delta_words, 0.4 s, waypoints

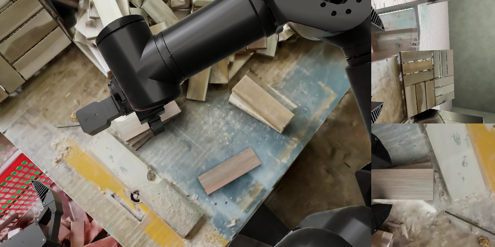R -84 781 218, -1 100 0, -49 0 87, 59. L -325 650 40, -53 25 81, 83 0 55, 94. Camera 825, 0 97 25, 100 0 0

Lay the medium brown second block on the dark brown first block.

R down 6 tipaway 0 close 41
